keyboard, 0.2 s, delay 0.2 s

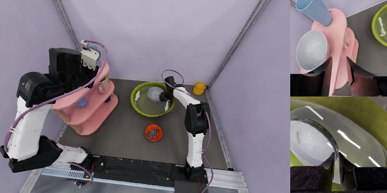R 147 748 562, -6 90 42, 45 40 -79, 8. L -245 369 404, 4 43 90, 90 38 -22, 29. Camera 827, 2 79 62, 100 -2 0

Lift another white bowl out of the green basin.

R> x8
